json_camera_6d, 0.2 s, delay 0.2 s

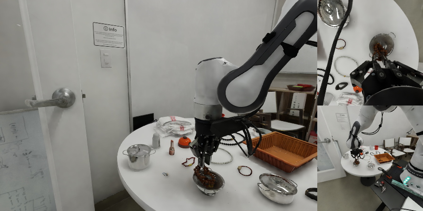R 158 196 551, 2 97 25, -87 14 -47, 22. Camera 403, 1 -97 -25
{"arm": {"position": [0.158, 0.196, 0.551], "rotation": [0.495, 0.203, -0.845, -0.869, 0.142, -0.475], "gripper": 0.022}}

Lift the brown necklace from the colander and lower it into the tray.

{"arm": {"position": [0.153, 0.203, 0.556], "rotation": [0.495, 0.218, -0.841, -0.869, 0.115, -0.482], "gripper": 0.023}}
